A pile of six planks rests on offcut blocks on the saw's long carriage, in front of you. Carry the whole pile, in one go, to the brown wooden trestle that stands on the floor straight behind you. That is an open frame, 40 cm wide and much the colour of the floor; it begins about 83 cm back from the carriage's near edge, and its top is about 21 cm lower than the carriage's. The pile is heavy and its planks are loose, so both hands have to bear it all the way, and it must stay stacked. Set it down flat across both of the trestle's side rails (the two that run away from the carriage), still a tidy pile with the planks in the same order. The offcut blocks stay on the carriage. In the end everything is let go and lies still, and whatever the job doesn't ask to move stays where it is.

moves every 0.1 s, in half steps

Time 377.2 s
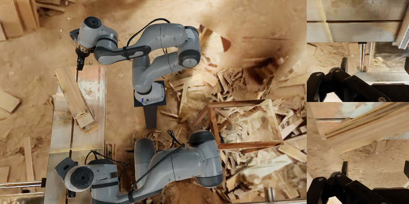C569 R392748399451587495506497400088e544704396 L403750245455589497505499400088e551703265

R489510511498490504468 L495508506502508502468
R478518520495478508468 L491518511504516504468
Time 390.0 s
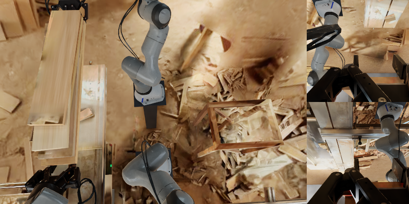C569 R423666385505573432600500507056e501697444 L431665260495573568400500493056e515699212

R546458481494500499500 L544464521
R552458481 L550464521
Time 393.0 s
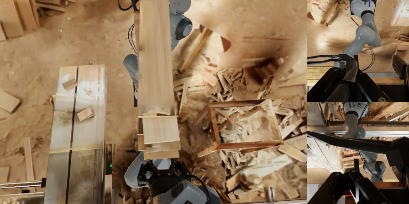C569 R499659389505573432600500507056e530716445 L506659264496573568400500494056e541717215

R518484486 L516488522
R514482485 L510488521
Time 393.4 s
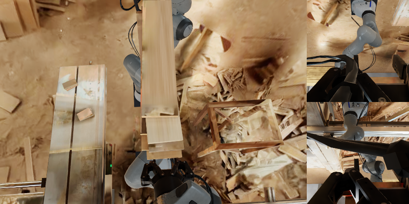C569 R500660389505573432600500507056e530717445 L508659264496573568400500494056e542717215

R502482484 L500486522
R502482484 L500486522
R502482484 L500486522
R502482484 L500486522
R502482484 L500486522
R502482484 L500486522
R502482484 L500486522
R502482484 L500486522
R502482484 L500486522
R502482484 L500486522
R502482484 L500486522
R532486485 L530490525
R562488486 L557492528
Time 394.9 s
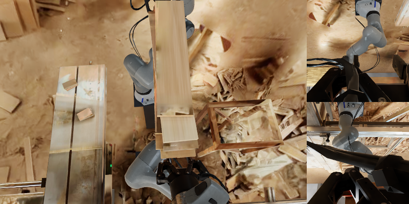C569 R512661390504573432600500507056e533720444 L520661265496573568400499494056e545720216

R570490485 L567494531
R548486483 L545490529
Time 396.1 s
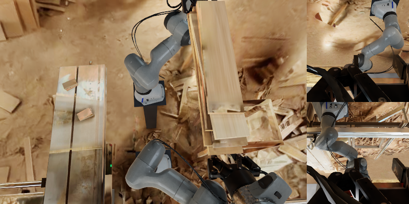C569 R548663392505573432600500507056e539724441 L556663268496573568400500495056e550724219

R578478482 L575480536
R558480482 L553482536
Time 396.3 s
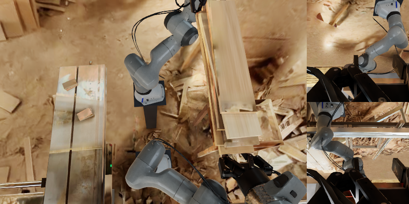C569 R556664392504573432600501507056e539724440 L564664268496573568400499495056e550723220

R550480481 L547482535
R556480480 L553484534
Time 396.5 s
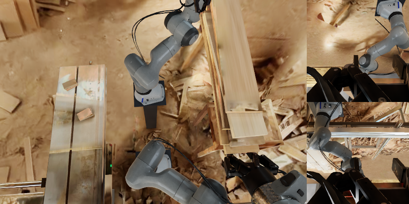C569 R560663392504573432600500507056e539723440 L568664269496573568400500495056e551723221

R576484482 L575486534
R558486482 L553486534
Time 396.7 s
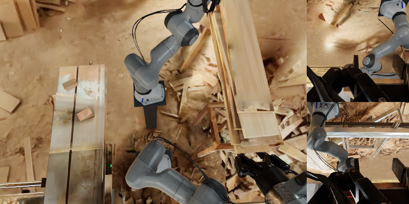C569 R568664393504573432600501507056e539722439 L576664269496573568400499495056e551722222

R550490483 L545488535
R556494484 L551494533
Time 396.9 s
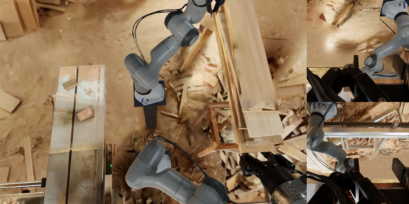C569 R572665393504573432600500507056e540722439 L580665269496574568400499495056e551721222

R574500484 L571502534
R556496484 L553496534
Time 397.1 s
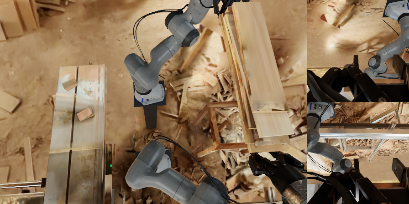C569 R580667393504573432600501507056e540722438 L588667270495574568400499495056e551721223

R548500483 L543500533
R552508483 L547508533
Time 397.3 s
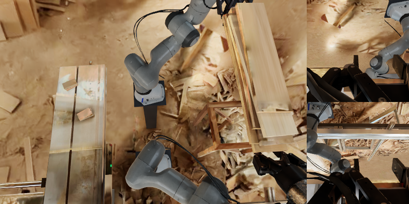C569 R584669394504573432600500506056e541722438 L592669270496574567400499495056e552722223

R570518485 L565518535
R554510484494500499500 L549508535
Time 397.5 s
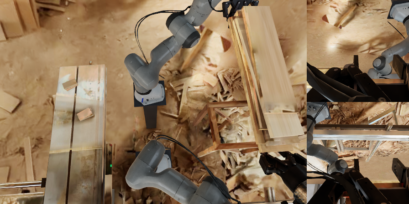C569 R591673394504573432600501507056e542724437 L599673271495574568400499495056e553724223

R544508484 L539508532
R546514483 L541512532
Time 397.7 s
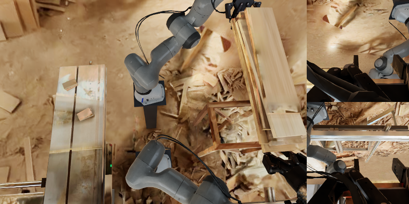C569 R594675394504574432600500507056e543725437 L602675271496574567400499495056e554725224

R562528484 L559528534
R550520485492502499500 L545518535
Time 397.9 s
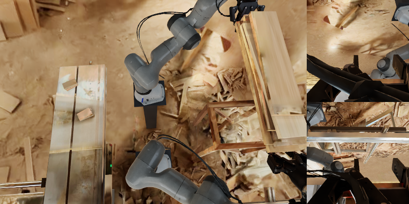C569 R601680395504573432600501506056e544728437 L608680271495574568400498495056e555727224

R542516484494502499500 L537514534
R544518484e504510502 L539516532
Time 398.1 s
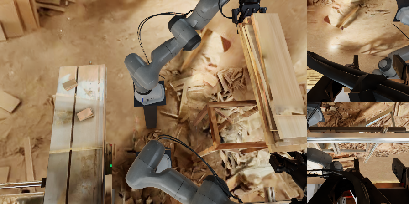C569 R604683395504573432600501506056e545730438 L612683272496574567400499495056e556729224

R558530484e506518503 L555530532
R546520485492500499500 L543520535
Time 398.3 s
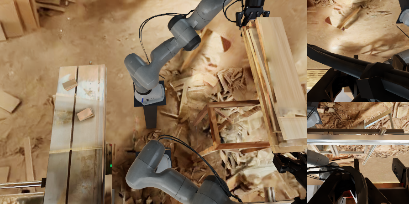C569 R610688395503573432600501506056e545731438 L618688272495574568400498495056e557731224

R538518486494500499500 L535516534
R542522484 L537518532
